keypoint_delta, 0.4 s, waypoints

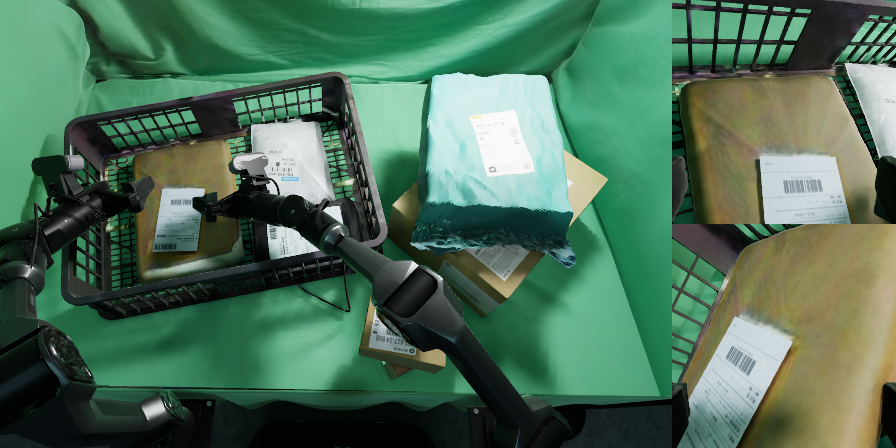R -248 818 415, -80 47 38, 61 65 47, 100. L -400 725 397, 28 56 78, 94 -33 -10, 100. Camera 886, -2 92 40, 100 2 0

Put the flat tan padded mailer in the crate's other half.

R501454496498484502491485510 L500491498506497499497498504
